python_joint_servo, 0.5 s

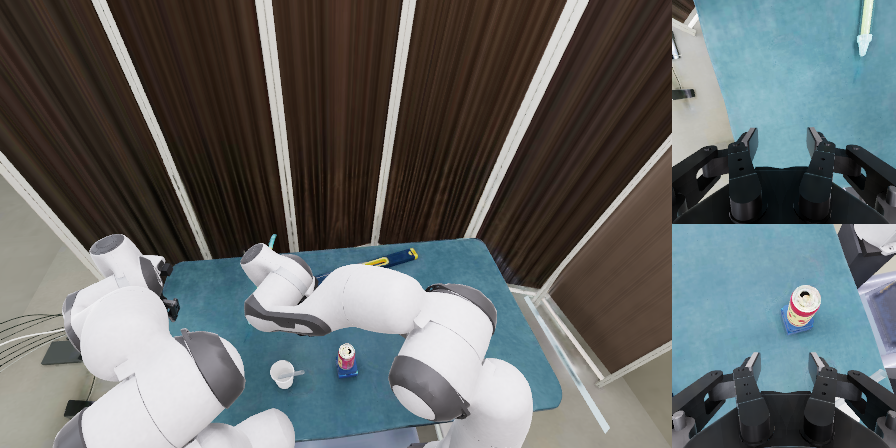R joints 57 14 -8 -112 -9 102 106, 353 98 206, -13 -42 -90, -98 17 6, 50. L joints 28 -10 9 -137 2 127 -2, 375 532 245, 0 0 -100, -13 -99 0, 50. Camera -111 60 1139, 68 -4 -73, -5 -100 1
right.servo_j([0.993, 0.243, -0.140, -1.957, -0.152, 1.783, 1.856])
right.gripper.move(0.050)
left.servo_j([0.488, -0.174, 0.154, -2.394, 0.034, 2.217, -0.041])
left.gripper.move(0.050)

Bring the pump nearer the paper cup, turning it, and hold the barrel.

right.servo_j([0.805, -0.028, -0.251, -2.316, -0.094, 2.235, 1.337])
left.servo_j([0.369, 0.049, 0.028, -2.318, -0.003, 2.367, -0.266])
